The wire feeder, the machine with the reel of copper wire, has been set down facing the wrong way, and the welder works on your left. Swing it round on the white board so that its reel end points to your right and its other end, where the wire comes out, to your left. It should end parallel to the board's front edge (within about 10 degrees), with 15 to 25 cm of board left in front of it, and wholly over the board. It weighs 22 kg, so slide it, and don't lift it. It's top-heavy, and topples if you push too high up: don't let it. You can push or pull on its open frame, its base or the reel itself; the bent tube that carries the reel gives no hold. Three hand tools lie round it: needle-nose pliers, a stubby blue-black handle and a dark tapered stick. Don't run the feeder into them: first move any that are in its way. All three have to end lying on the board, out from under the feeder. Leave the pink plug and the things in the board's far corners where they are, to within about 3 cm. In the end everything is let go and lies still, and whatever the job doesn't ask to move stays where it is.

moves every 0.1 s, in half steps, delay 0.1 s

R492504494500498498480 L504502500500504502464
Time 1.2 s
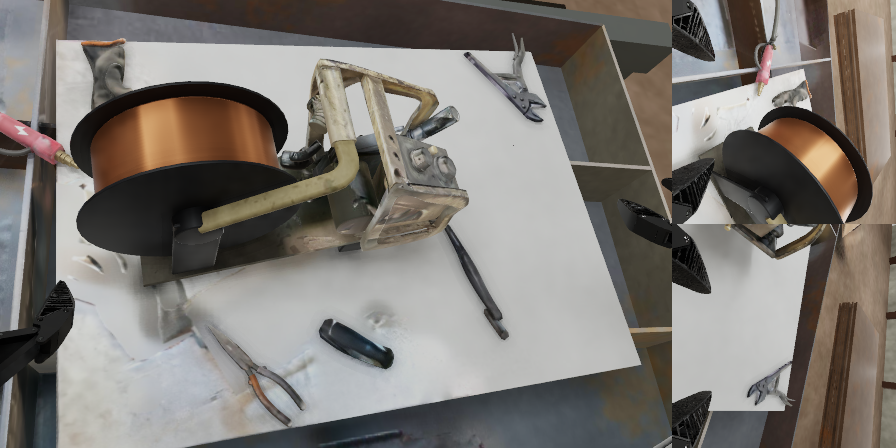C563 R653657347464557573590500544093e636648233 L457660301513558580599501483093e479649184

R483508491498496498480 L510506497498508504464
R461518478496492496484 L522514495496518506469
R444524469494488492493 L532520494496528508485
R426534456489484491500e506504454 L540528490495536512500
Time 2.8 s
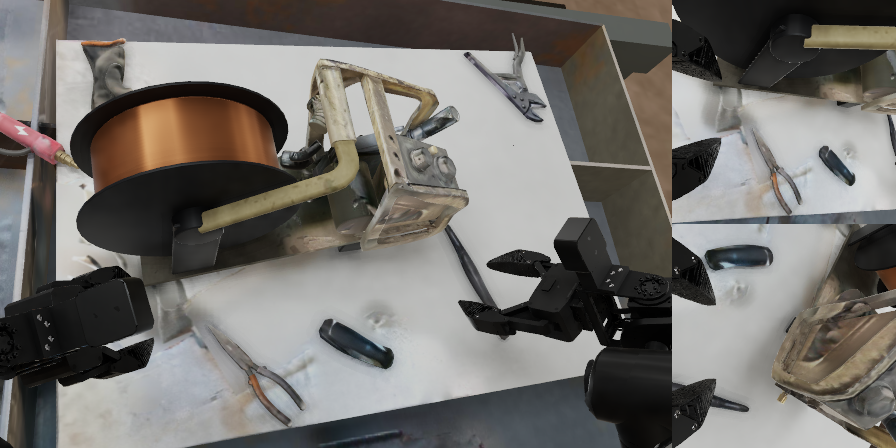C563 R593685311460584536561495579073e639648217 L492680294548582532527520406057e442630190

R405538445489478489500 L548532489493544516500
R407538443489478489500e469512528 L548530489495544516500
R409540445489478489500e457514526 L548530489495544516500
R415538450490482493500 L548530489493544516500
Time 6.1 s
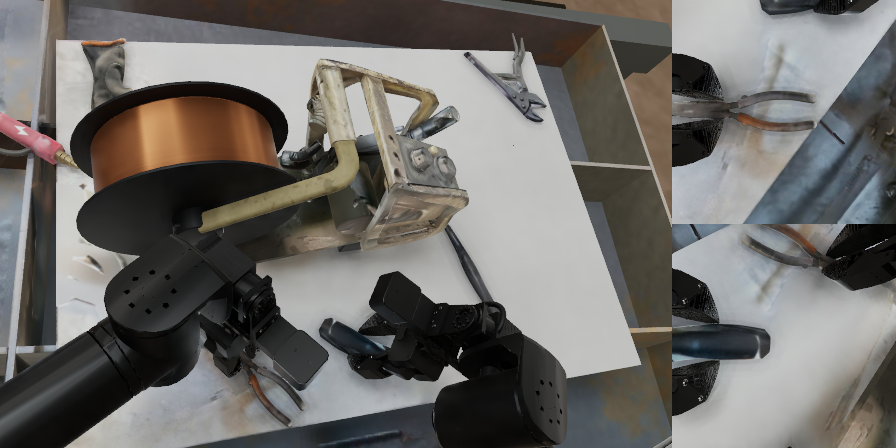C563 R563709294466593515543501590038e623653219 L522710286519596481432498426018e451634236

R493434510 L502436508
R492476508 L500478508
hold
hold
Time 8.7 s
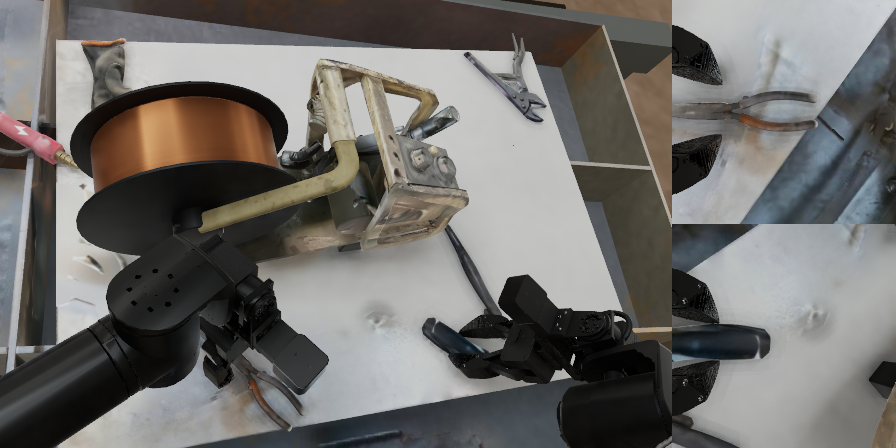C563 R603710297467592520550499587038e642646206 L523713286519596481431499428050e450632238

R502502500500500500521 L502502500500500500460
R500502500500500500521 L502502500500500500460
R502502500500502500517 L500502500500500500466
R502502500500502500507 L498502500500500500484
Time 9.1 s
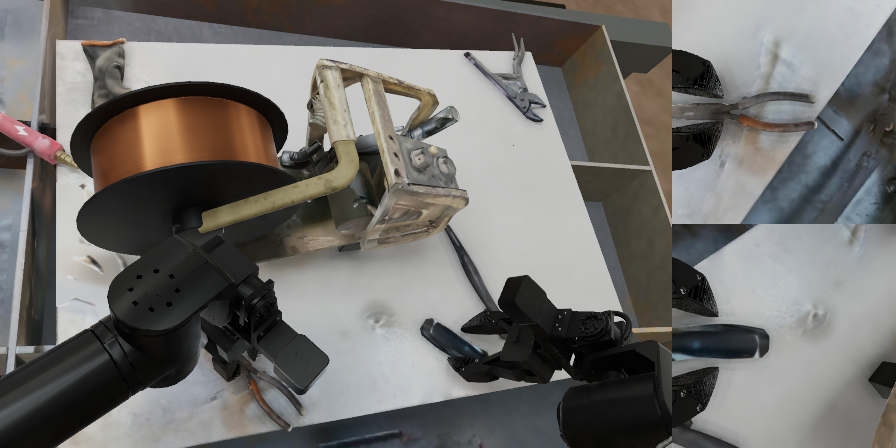C563 R603710298467592520550499587056e641646205 L523713286519596481431499428018e450632238

L500502500502500500490
L500502500502500500490
L498502498500500500490e496494504
L498502498e496494506
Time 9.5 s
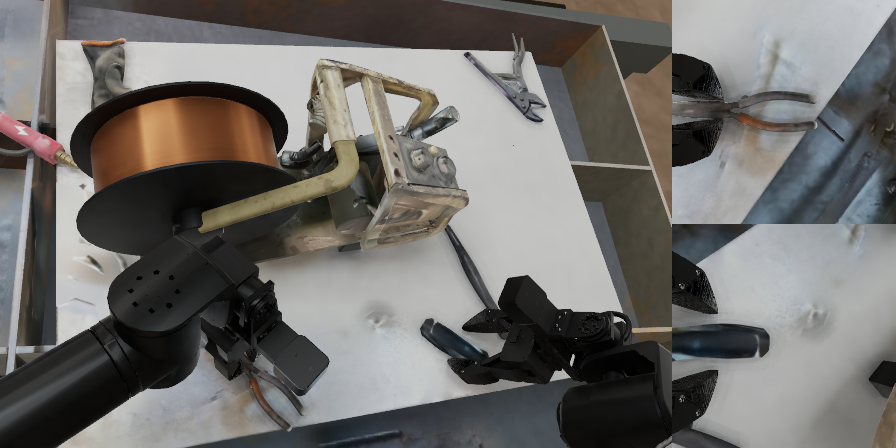C563 R603710297467592520550499587057e642646206 L523713286519596482431500428018e450632238

R500458500 L498460500
R500416500 L498418500
R496434508 L502434508
R496478506 L502476508
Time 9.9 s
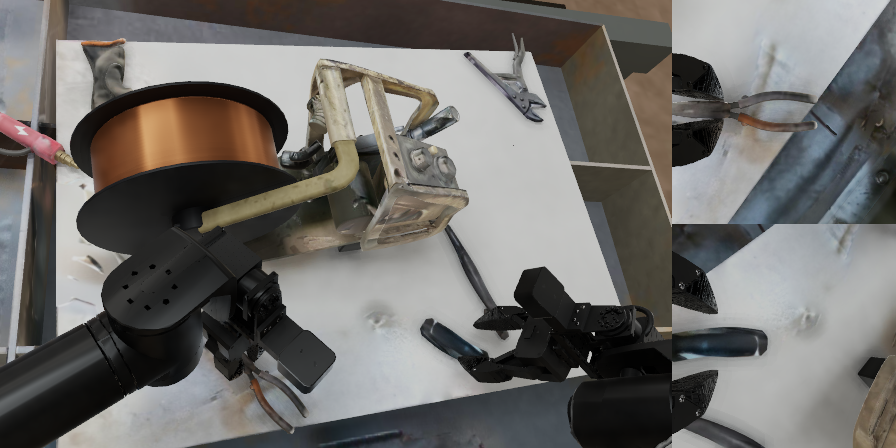C563 R604700298468592521551499586057e644645207 L523703286519596482431500428018e448630238

R496500498
hold
hold
hold
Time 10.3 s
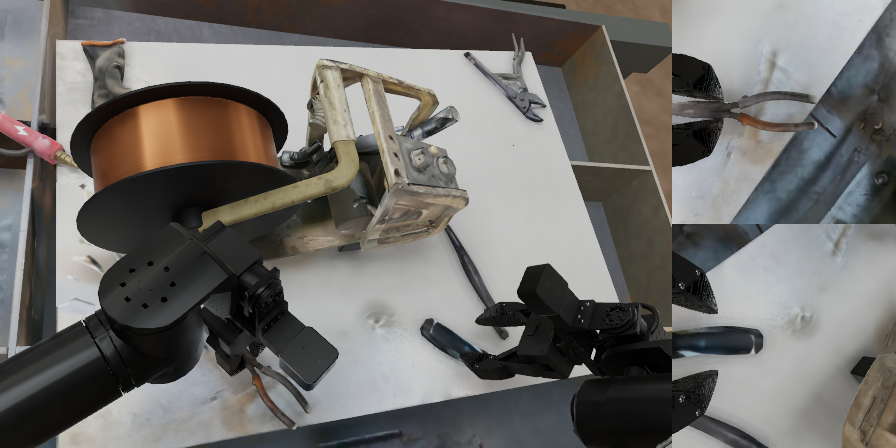C563 R603700298467592520550499586057e644645208 L523703286519596482431500428018e446628237

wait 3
L476500495500492500490
L449500491500484500490
L435502489500480500490
L437500489500480500490
L437500487500480500490
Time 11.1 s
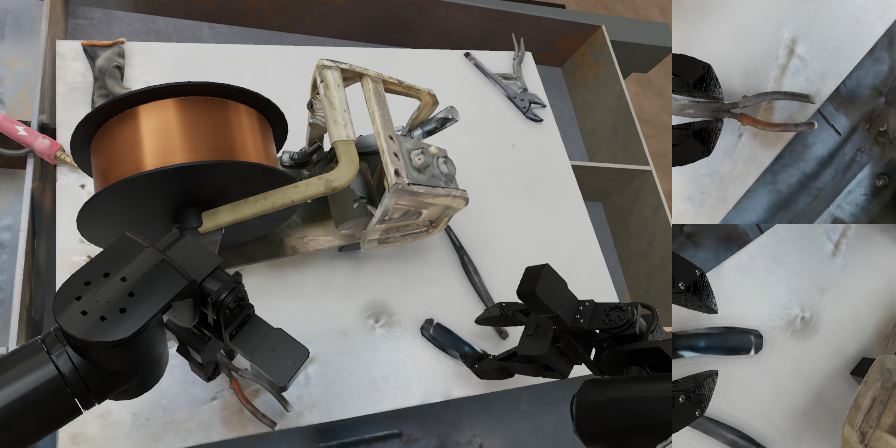C563 R603700298467592520550499586057e645645208 L512703284521596484441499420018e440624231

L437500489502480500490
L435500489502480502490
L437498487500480502490
L437500487500480500490
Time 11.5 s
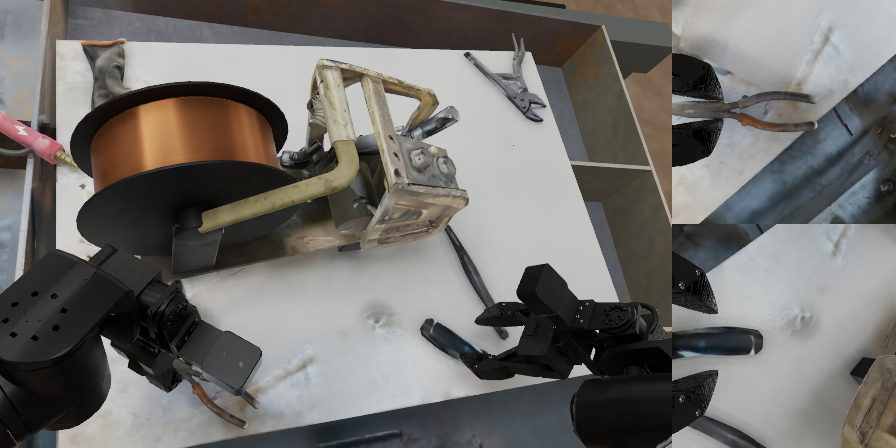C563 R603700298467592520550499586057e645645208 L499703281523596487453499412018e432618223

L437502489500480500490
L460502494500488502490
L470510496502492502490
L474520495502492500490
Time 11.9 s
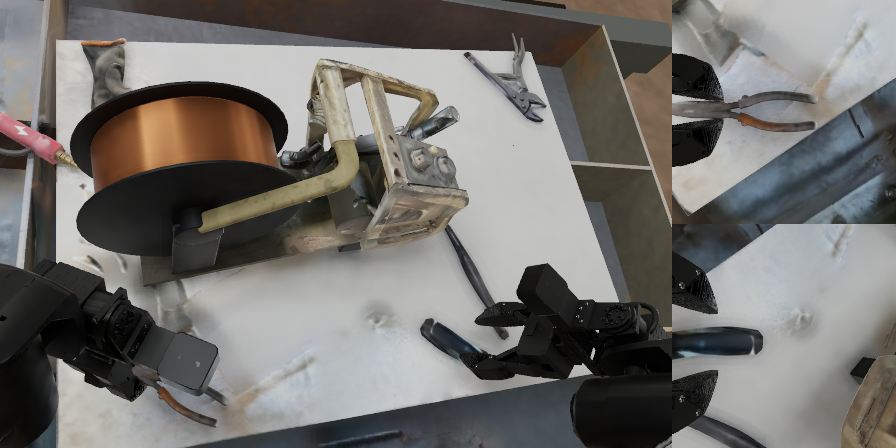C563 R603700298467592520550499586057e645645208 L490703280524596490462500407018e428612218

L468522494500492500490
L482522499
L492522500
L500520500
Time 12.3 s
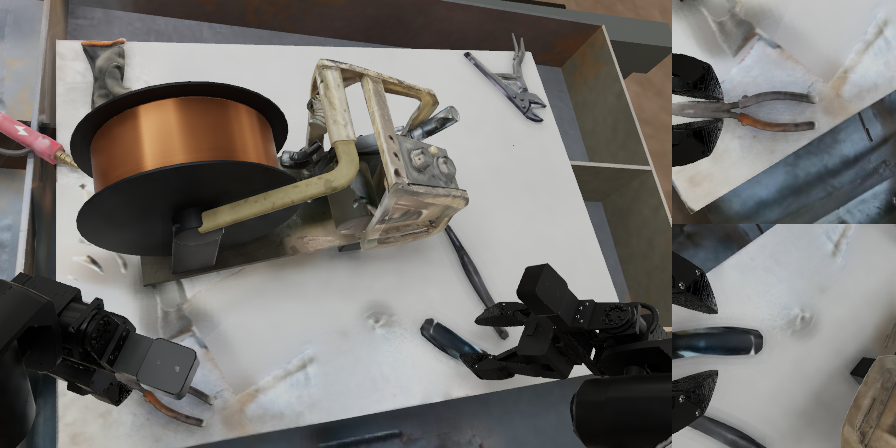C563 R603700298467592520550499586057e645645208 L486708279525597491466500406018e427611217

L502518500
L500514502
L500512502
L500512502
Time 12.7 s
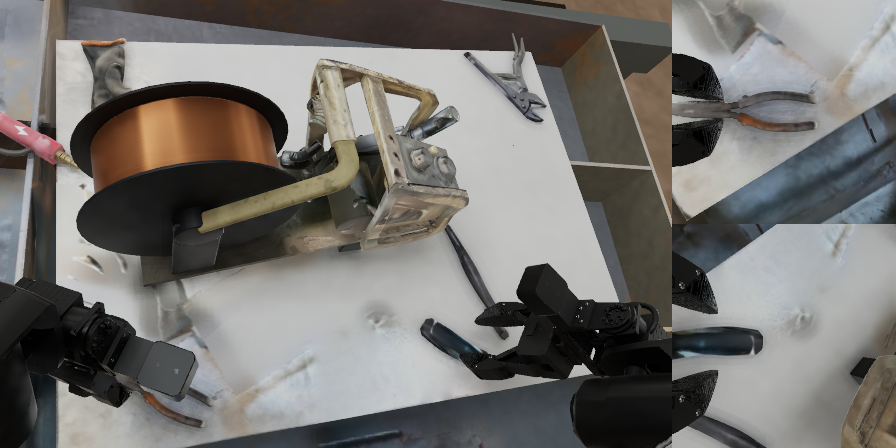C563 R603700298467592520550499586057e645645208 L486711279525596491466500406018e428612217

L502512500
L502512500
L502508500500500500520
L500502502500500500520
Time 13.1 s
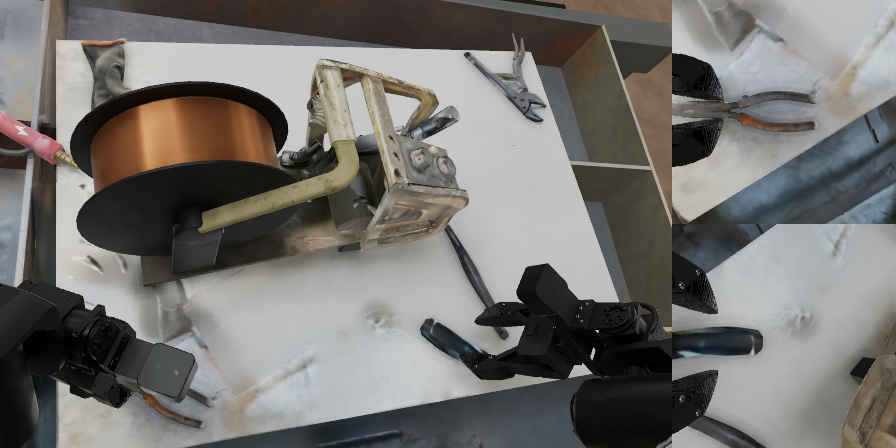C563 R603700298467592520550499586057e645645208 L486713279525596491466500406020e428613217

L500500502500500500516
L500502502500500500506
L500502502
hold
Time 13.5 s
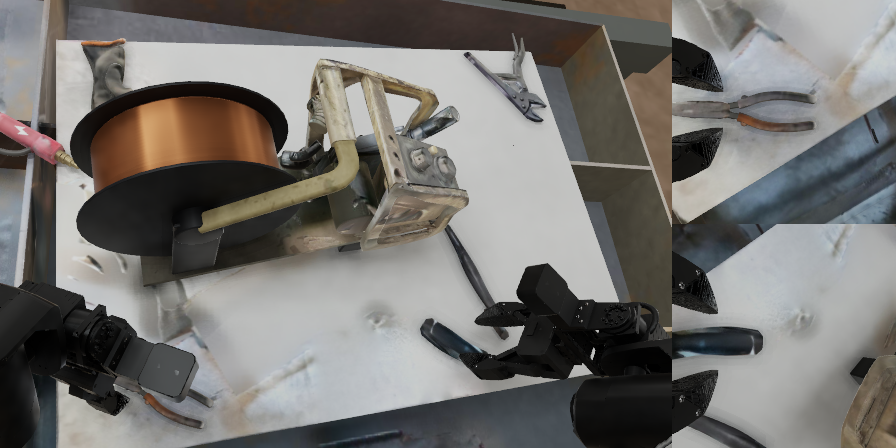C563 R603700298467592520550499586057e645645208 L486713279525596491466500406036e428613217

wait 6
L500490500
L500482500
L498460502
L498444502
L492434506500494496464
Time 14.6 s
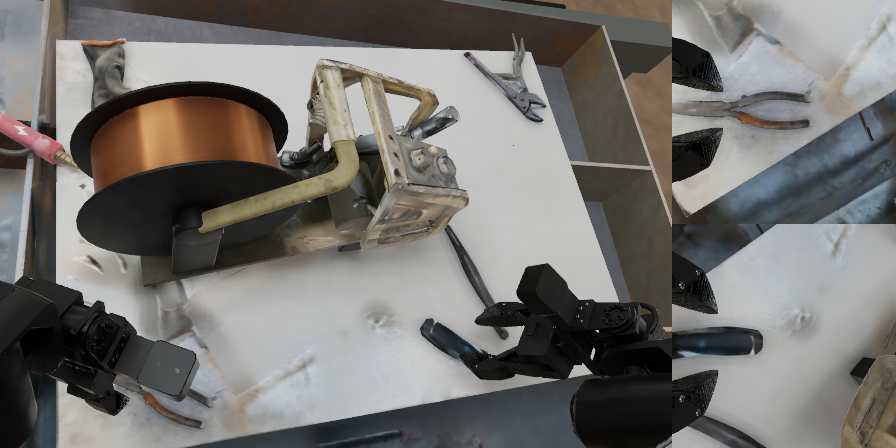C563 R603700298467592520550499586057e645645208 L486706279525596490466499406036e427609216

L488432509500490492464
L483450513497478482474
L487468511495470472494
L476482507493466472500
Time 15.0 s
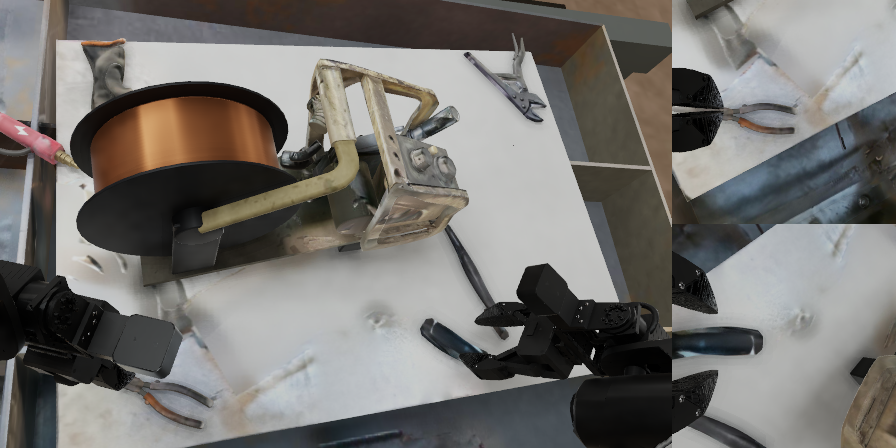C563 R603700298467592520550499586057e645645208 L486695280541591492480501402000e423600214

L474482509493466472500
L472484509493466472500
L472484509493466472500
L472486507493466472500
